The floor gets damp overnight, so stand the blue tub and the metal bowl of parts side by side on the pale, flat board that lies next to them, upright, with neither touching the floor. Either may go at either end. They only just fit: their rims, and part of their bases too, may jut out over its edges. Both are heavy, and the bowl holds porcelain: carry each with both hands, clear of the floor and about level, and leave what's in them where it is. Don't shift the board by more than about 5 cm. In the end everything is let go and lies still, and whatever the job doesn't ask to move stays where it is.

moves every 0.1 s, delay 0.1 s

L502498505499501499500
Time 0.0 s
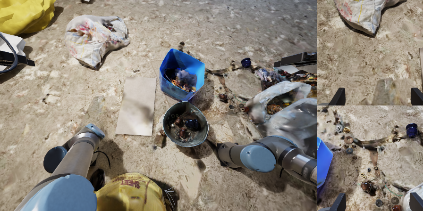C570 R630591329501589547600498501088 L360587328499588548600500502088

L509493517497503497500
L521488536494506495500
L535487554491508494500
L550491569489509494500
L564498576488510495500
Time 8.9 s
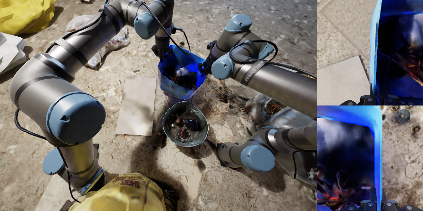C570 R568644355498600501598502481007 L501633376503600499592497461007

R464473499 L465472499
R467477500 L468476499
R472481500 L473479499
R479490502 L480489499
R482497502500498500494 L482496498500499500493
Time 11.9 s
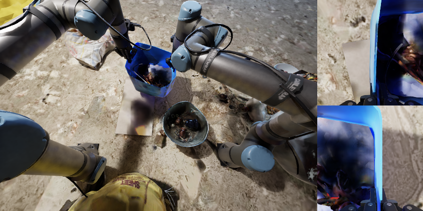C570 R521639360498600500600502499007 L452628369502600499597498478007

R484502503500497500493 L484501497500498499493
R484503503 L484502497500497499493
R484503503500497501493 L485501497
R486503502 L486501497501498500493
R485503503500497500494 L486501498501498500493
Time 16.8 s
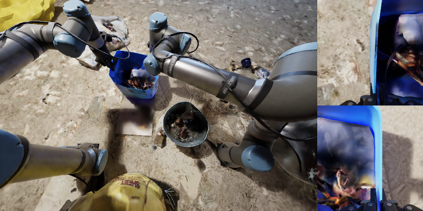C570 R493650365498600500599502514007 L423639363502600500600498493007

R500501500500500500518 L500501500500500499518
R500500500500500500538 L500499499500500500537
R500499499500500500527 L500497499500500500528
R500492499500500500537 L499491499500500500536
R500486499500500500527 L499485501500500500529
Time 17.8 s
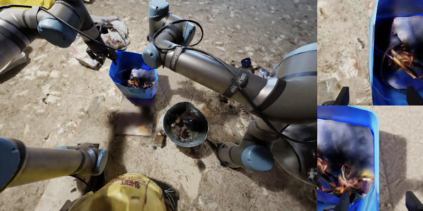C570 R494637363497600500599503517084 L424626362504600500600496495083

R536460468497488506500 L531459464502483494500
R541463465497487506500 L535462460503481494500
R541463465497488506500 L535463459502482494500
R540463465498489506500 L534464459502483494500
R540463464498489506500 L534463459502484495500
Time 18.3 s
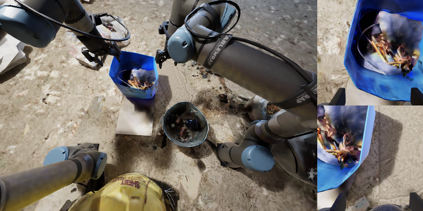C570 R511618349488599494593513535088 L439607345512599506597487522087

R540462464498490505500 L534462460502484495500
R540463464498491505500 L534462460502485495500
R525477478499495503500 L521476475501490496500
R512491491 L509490489501496499500
hold
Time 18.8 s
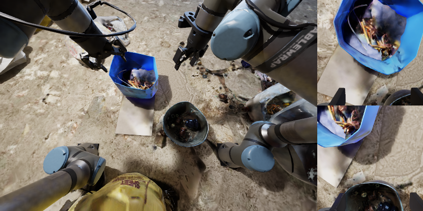C570 R526603335481598490586521546088 L452593330517598512589480541087

R501502500
hold
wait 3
R502503499
R507509495499499500500
R514518489
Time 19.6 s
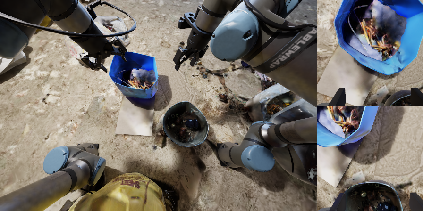C570 R526604334482598489586521546088 L452593330516598512589480541087

R522528482499497501500
R529537475500497502500
R535544470500496502500
R539550465499497502500
R542554462499496502500
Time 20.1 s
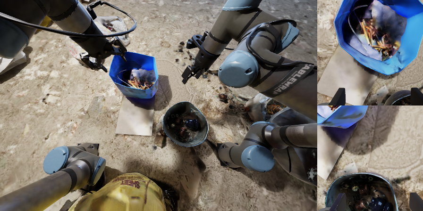C570 R539620324481597488584523550088 L452593330516598512589480541087

R544556460499496503500
R545556459500496503500
R543554460499497502500
R539549462499497502500
R532542468
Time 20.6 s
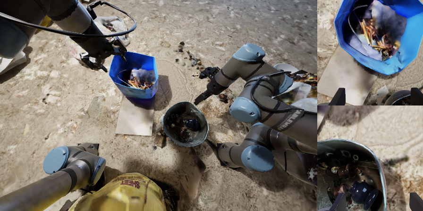C570 R559646306478596485580526554088 L452593330516598512589480541087

R525532475500498502500
R515520484
R506508493
R501501498
hold
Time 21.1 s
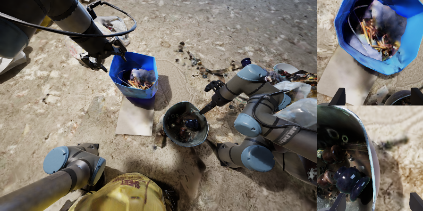C570 R567657298477596484578528555088 L452593330516598512589480541087

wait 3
L503501499
L509506498500499500500
L519514496500498500500
L529523492500496500500
L539529487500495501500
L546534482501494501500
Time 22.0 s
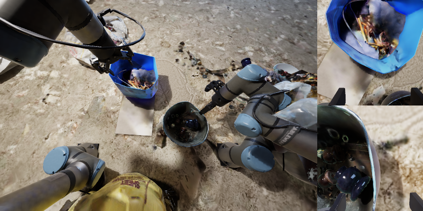C570 R567657297477596484578528555088 L459598328516598513588480544087

L552540475501493500500
L556544468502492500500
L558547459502492499500
L558549452502492499500
L556550444502491497500
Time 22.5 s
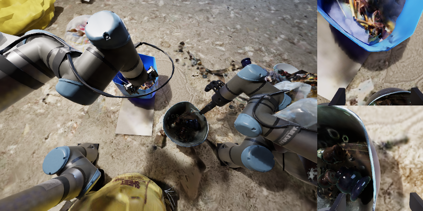C570 R567657297477596484578528555088 L484617314514597517582479554087

L552549438502491497500
L546548433502491496500
L539546431502492496500
L532544431501492495500
L526540432501492495500
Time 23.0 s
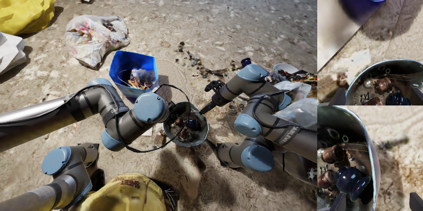C570 R567657297477596484578528555088 L506639285517596523572472564087

L519535438501493495500
L513529445501494496500
L508524455500496496500
L505518465500497497500
L502511479
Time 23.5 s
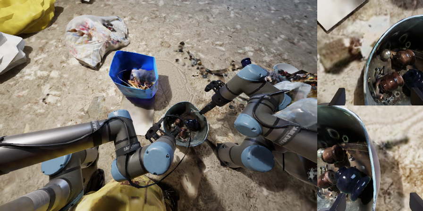C570 R567657297477596484578528555088 L514653259522594526563467570087

L500504491
L500501498
hold
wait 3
R499506500 L501506501500499500500
R497512499 L503511503
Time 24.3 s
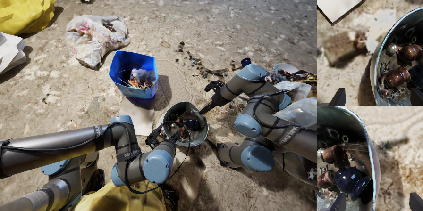C570 R567657297477596484578528555088 L514655256522594526562466570087

R496516498 L504515504
R497513498 L503512503
R498512498500499500483 L502512503499500500483
R498512498500499500483 L502511503499500500483
R498513497500499499484 L502512503500500500483
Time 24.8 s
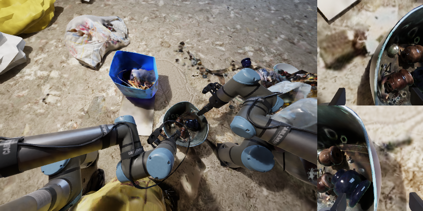C570 R566662297477596484578528556079 L516661257522594526562466571080

R499510498 L502509502
R499509499500500499478 L501508502500500500478
R499509499500500500478 L501508502500500500478
R499508499500500500479 L501507501500500500479
R500507499500500500477 L501506501500500500476
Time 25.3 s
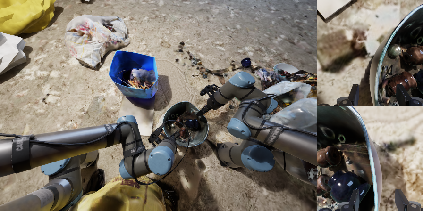C570 R565667296477596484578528556051 L516665258522594526561466571052

R499506499500500500482 L501505501500500500482
R500505499500500500472 L500504501500500500471
R500502499500500500487 L500502500500500500486
R501501499499500500485 L499500500500500500485
R501500499499500500495 L500500500500500500495
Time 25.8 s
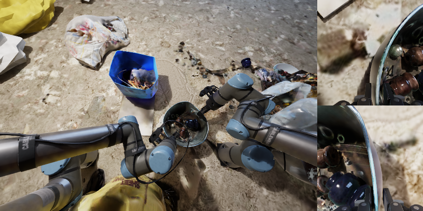C570 R565668296477596484578528556020 L517666258522594526561466571020

R501500500500500500492 L500500501500500500492
L500499500
R500500501500500500492 L500499500500500500492
R500500500500500500495 L500499500500500500495
R500500500500500500489 L500499500500500500489
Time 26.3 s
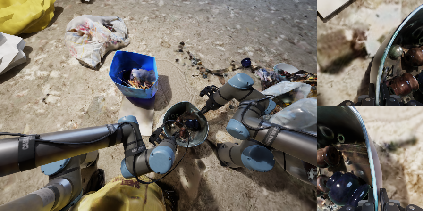C570 R565668296477596484578528556010 L517666258522594526561466571010

R500500499500500500492 L500498500500500500491
R500498500500500500492 L500497500500500500491
R500497500500500500492 L500495500500500500491
R500492500 L500491501
R500489501 L500488500
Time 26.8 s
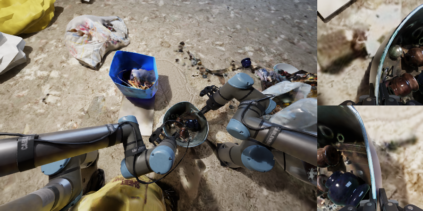C570 R565667296477596484578528556009 L517665258522594526562466571009

R500488501 L501486500
R499489501 L501487500
R500493501 L501491500
R500496501 L501495500
L501498500
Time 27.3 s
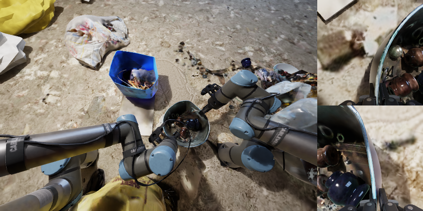C570 R565663296477596484578528556009 L517661258521594526562466571009

L501498500
L501498500
L500498500
hold
hold
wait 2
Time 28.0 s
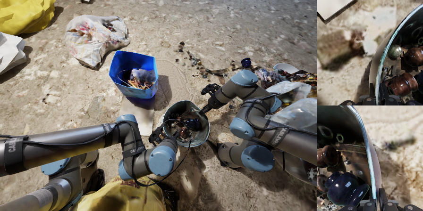C570 R565663296477596484578528556009 L517661258522594526561466571009

R496494500 L496494501
R492488501 L492489501
R482480502 L482481502
R474476502 L474477503
R466474503 L466474504
R465474503 L465475504
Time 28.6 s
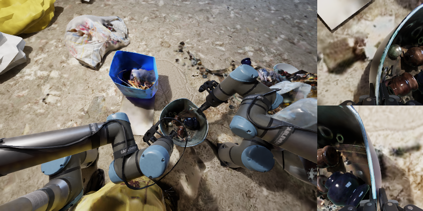C570 R558655297477596484578528556009 L510653259522594526561466571009

R468478503 L468478504
R473482503 L473482503
R482492500499502500492 L479491504499502500491
R488498497499505499492 L483498505500504500491
R492503495500506499492 L485503506500506500491
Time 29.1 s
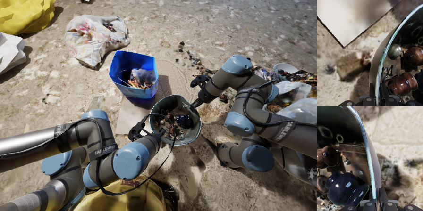C570 R546647298477596484579528555009 L497645261523594526562466570009

R492503494500506500492 L485503506500506500491
R493503495500505500492 L485502506500506500491
R492502494500506500492 L486502506500506500491
R491502495500506500492 L485503506500506500491
R491503494500506500492 L485503507500506500491
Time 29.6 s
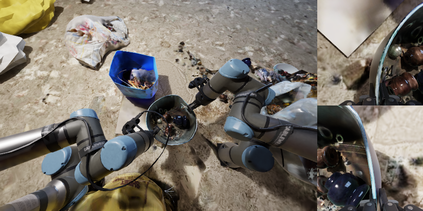C570 R542648296476596487584527547009 L490646264525594524569466564009

R491502495500505500492 L485502507500505500491
R491502494500506500492 L486502506500506500491
R491502494499506500492 L486502507500506500491
R493502495499505500492 L488502505500505500491
R492502495500504500492 L488502506500505500491
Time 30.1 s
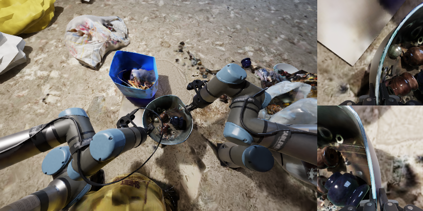C570 R538649294475596489588528539009 L484647267527594521574466557009

R491502494500505500492 L487502506500505500491
R490503494500506500492 L486503507500506500491
R490502494500506500492 L486502507500506500491
R490502494500506500492 L486502507499506500491
R489502494500506500492 L486502507499506500491
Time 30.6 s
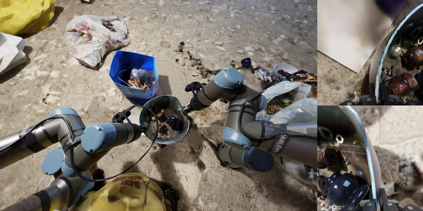C570 R534650292474596491591527531009 L478647270529594519579466551009

R492502495500504501492 L489502505500504500491
R491502495500504500492 L489502505500505500491
R490502494500505500492 L488502506500505500491
R488502493500506500492 L486503508500507500491
R488503494500506501492 L487503507500506500491
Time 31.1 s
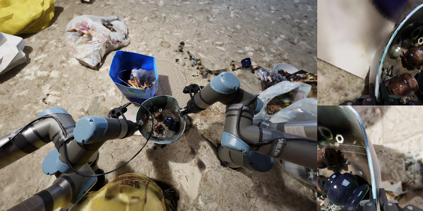C570 R530650290473596494593527524009 L472648273530594516583466544009

R488503494499506500492 L487502507500507500491
R488502494499506500492 L487502507499506500491
R492501495500504500492 L491501505500505500491
R491501495500504500492 L491502505500504499491
R490502494500505500492 L490502505500505499491
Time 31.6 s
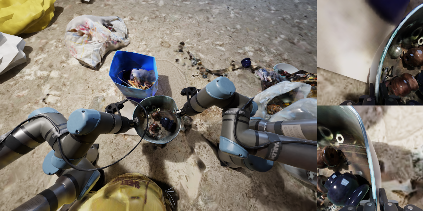C570 R526651288473596496595527515008 L466649276531594513587466536009

R487502494500507500492 L486502507499506500491
R487502494500507501492 L487502507500507500491
R487503494500506500492 L487503507500507500491
R487503493500506500492 L487503507500507499491
R486502493500506500492 L487502508499506500491
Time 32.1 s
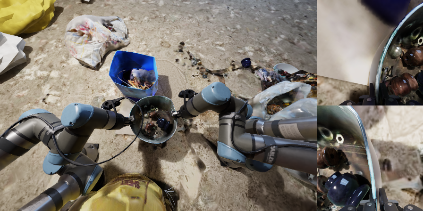C570 R521652285472596498596528506009 L460650279532594511590466527009

R486502494500507500492 L487502508499506500491
R486502494500507500492 L488503508500507500491
R485502494500507500492 L487502508500507500491
R486502494500506500492 L488502508500507499491
R487502494500506500492 L489502507499506499491
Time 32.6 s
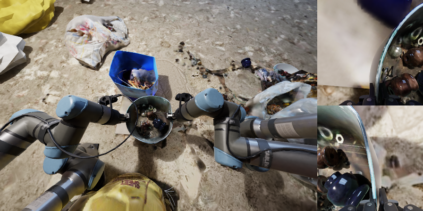C570 R515653282473596501596527495009 L454651283533594507593466518009

R486502494501506500492 L489502508500506499491
R485502493500506500492 L488502507500507500491
R484502494500507500492 L487502508500507500491
R484502494500507501492 L488502508499507500491
R484503494501507501492 L488502509499507500491
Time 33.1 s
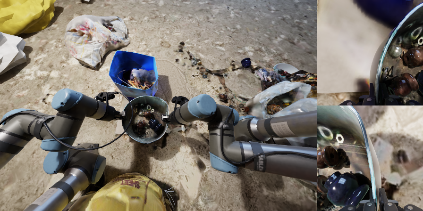C570 R509654280473596504595527485008 L448652286534594503594466508009

R487502495500505500492 L491502507500506500491
R486501495500506500492 L491502507500506499491
R486501495500506500492 L491502507500506499491
R483502494501507500492 L489502508499507499491
R484502495500506500492 L489502508499507500491
